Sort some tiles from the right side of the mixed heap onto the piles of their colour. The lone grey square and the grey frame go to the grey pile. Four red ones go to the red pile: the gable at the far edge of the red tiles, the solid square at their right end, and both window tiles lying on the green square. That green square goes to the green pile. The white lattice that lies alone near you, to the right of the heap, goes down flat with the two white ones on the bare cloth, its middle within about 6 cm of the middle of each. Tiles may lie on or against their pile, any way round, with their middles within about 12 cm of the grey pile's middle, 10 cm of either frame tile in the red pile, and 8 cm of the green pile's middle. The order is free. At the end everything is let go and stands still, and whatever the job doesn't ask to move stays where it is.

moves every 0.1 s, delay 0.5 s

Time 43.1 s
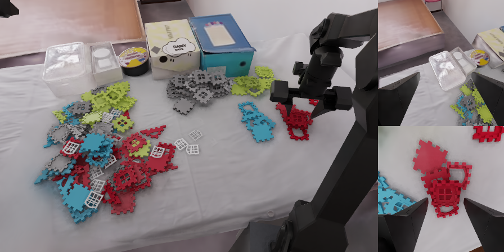C550 R572611357509600502596492474057 L388556383509565576599501487086

R434500488500509503500
R436500488500509503500
R435500489500509503500
R435500488500510503500
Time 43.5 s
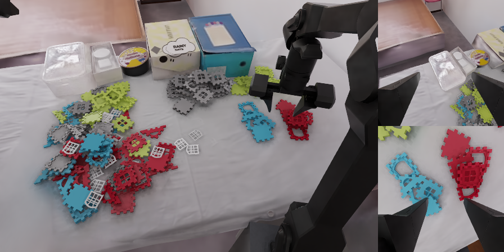C550 R552608353508600502594493466057 L388556383509565576599501487086

R435500488500510503500
R435499489500509502500
R435499490500509502500
R435498489500509502500
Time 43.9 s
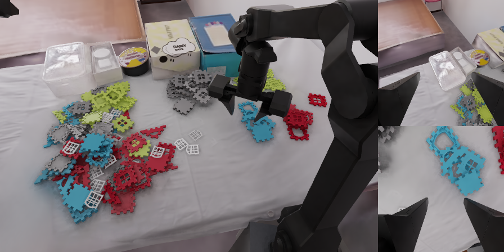C550 R529608349505600501590496456057 L388556383509565576599501487086

R435499489499509502500
R435499488499508503500
R436500489500507502500
R446502491500505501500
